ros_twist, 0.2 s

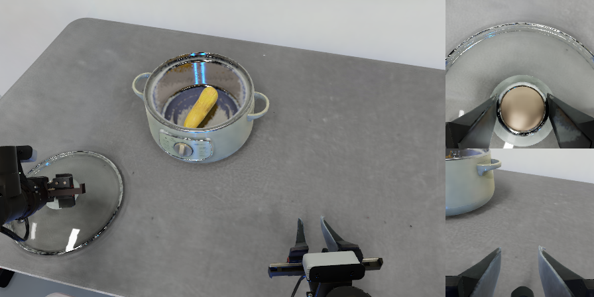R 276 -106 99, 93 25 -28, 27 -96 3, 33. L 254 386 58, 56 19 -81, 32 -95 0, 46. Camera 65 1 604, 54 13 -83, 23 -97 0

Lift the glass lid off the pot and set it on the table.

right_twist: {linear: {x: 0.004, y: -0.003, z: 0.002}, angular: {x: 0.00, y: 0.00, z: 0.00}}
right_gripper: {position: 0.034}
left_twist: {linear: {x: 0.008, y: 0.003, z: 0.006}, angular: {x: 0.01, y: -0.05, z: 0.02}}
left_gripper: {position: 0.074}
